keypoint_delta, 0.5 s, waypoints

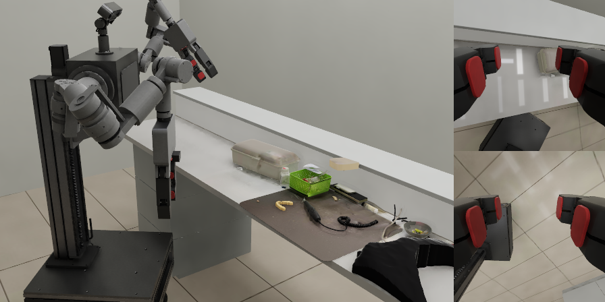R -192 707 1426, 0 100 0, -3 0 -100, 106. L -96 470 2349, 56 83 -4, 43 -33 -84, 106. Base. Camera 848, 0 34 94, 100 0 0

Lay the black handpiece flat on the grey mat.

R500500500501500500500500500 L500500500500500500500500500 B521486521
